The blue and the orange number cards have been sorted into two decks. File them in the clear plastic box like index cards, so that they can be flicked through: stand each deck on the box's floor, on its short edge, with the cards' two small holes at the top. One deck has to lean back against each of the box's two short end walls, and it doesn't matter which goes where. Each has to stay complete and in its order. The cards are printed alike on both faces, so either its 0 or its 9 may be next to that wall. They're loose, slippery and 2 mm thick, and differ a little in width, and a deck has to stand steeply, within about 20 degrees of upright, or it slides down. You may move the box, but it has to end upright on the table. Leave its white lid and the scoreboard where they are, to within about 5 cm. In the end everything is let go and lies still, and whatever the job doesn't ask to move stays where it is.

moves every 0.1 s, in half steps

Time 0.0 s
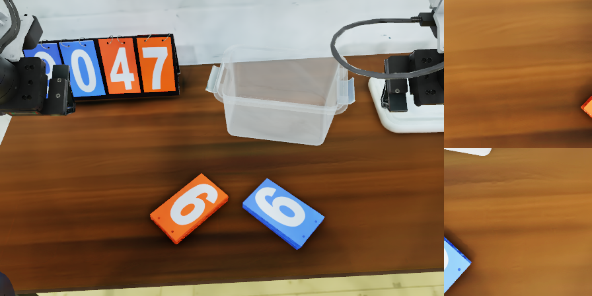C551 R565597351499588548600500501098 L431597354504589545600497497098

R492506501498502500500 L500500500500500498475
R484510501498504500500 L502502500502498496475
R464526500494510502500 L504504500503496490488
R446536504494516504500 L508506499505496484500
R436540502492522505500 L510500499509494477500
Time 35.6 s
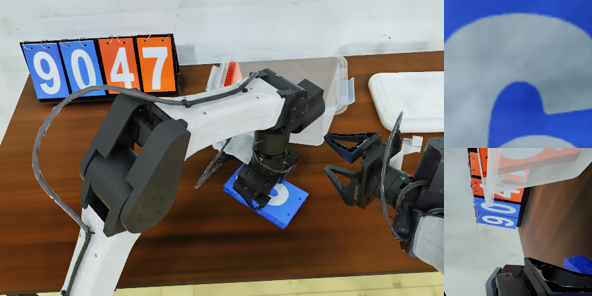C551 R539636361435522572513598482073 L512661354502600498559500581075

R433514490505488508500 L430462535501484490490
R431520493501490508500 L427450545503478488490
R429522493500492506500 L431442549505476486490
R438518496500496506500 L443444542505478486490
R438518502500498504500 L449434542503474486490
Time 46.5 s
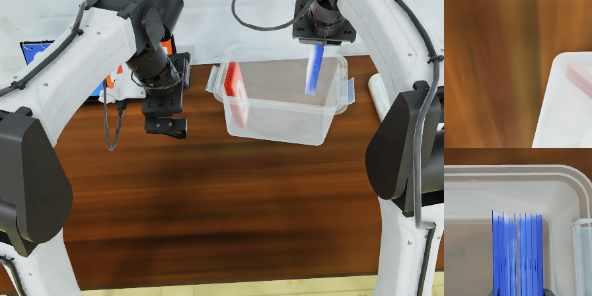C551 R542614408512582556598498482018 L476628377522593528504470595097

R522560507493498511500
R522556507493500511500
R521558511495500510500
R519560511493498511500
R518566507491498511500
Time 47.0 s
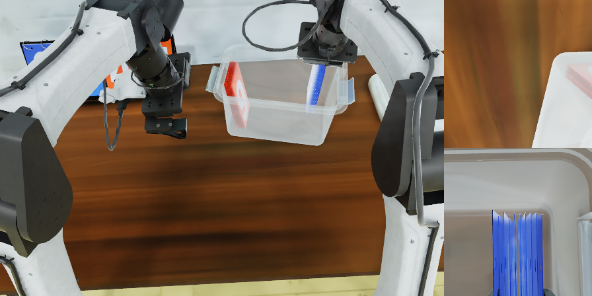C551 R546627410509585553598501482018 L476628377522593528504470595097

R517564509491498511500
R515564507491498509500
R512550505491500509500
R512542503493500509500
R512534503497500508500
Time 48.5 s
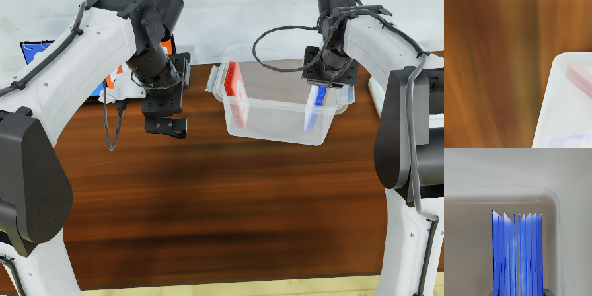C551 R548642411503588548598506483018 L476628377522593528504470595097

R510510501
R510510499
R508508501
R502508500
R498506500
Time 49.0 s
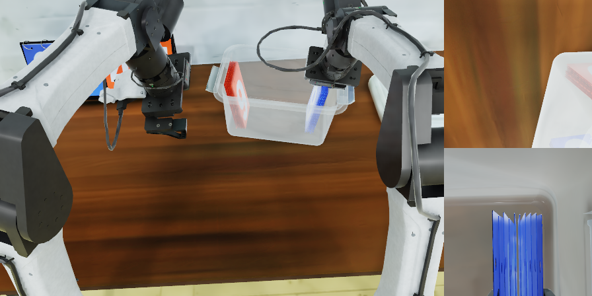C551 R549643411502588548598508482018 L476628377522593528504470595097

R500506500
R500506500
R500506500
R500506500
R500506500
R500506498
R500506498
R500506498
R500506498
R500506498
R500504498
R500504498
R500504498
R500504498
R500504498
R500504498
R500504498498500500514
R500504498498500500510
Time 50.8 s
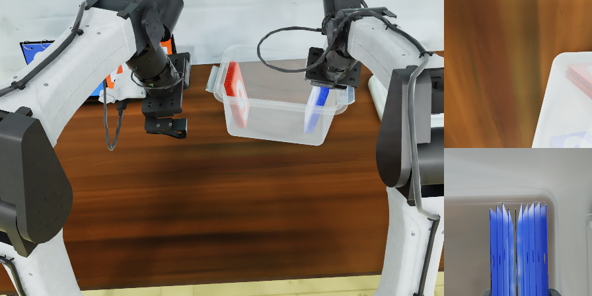C551 R549643411501588548598508482022 L476628377522593528504470595097

hold
R500480502
R502476504
R502476504
R502476504
R502472502
R502466502
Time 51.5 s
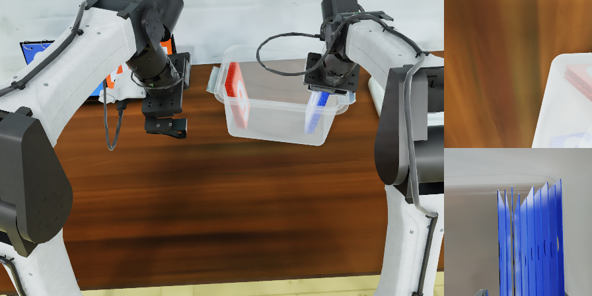C551 R549647410500590544598508483028 L476628377522593528504470595097

R500452500506502498500
R500436500508502497500
R498412498512502499500
R496394496516500499500
R495376490520500499500
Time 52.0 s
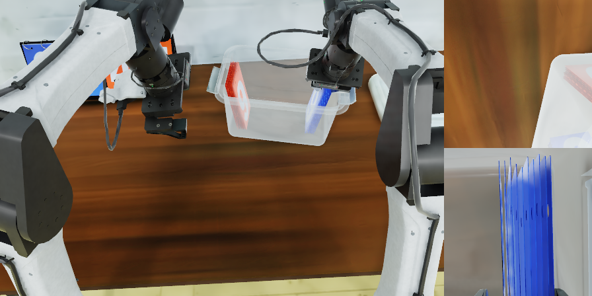C551 R549641406502591541598506482028 L476628377522593528504470595097

R497364486524500498500
R508368473524502498500
R515378461522500499500
R525404456518500499500
R527430458514500499500
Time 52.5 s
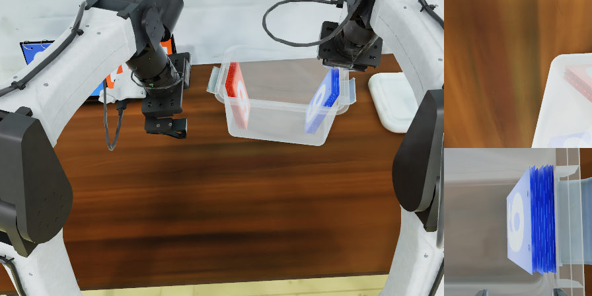C551 R551620400502587550598508482028 L476628377522593528504470595097

R531460460508500499500
R524480464
R518488471502496500540
R514486475504496500540
R513484477504496500540
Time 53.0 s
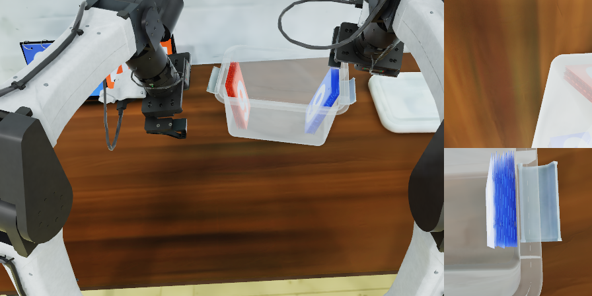C551 R557618394504586550598507480073 L476628377522593528504470595097

R509482481504496502532
R509484481504496502520
R509486481504496502505
R509486479
R503486486504496502500
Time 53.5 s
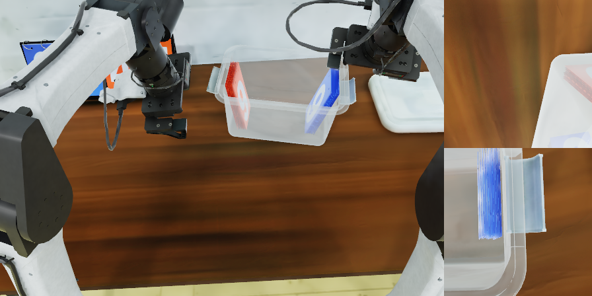C551 R559617391504586551598507481098 L476628377522593528504470595097

R499486490504496502500
R497488492504496502500
R498490494
R498490494
R498488494
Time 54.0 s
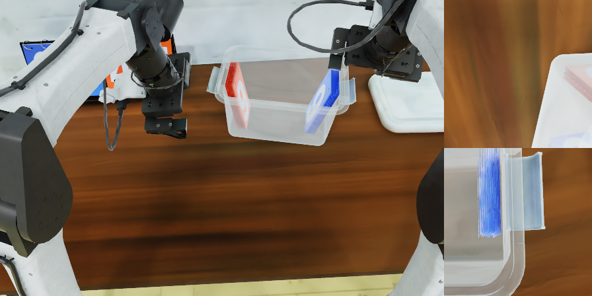C551 R559617391503586551598507481098 L476628377522593528504470595097

R498488496
R498492498
hold
hold
hold
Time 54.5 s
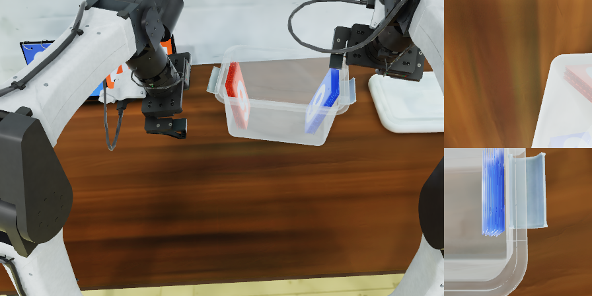C551 R559615390502585552598508482098 L476628377522593528504470595097

hold
hold
hold
hold
hold
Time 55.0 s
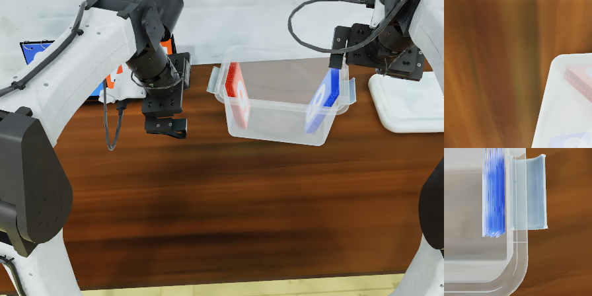C551 R559615390502585552598508482098 L476628377522593528504470595097

hold
hold
hold
hold
hold
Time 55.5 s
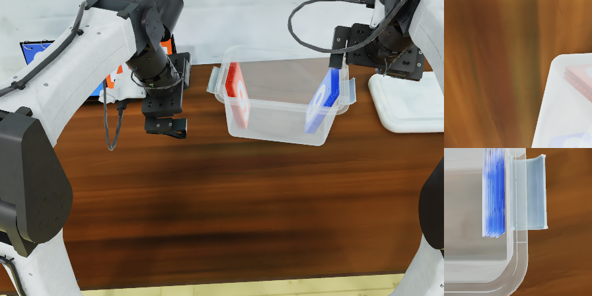C551 R559615390502585552598508482098 L476628377522593528504470595097

hold
hold
hold
hold
hold
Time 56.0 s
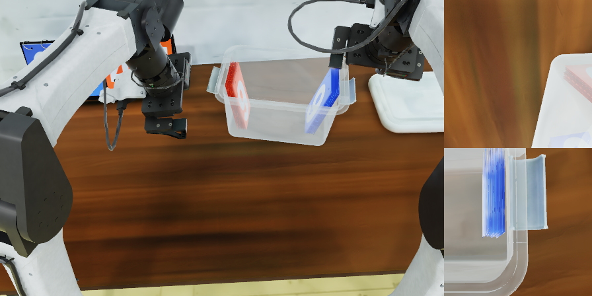C551 R559615390502585552598508482098 L476628377522593528504470595097

done
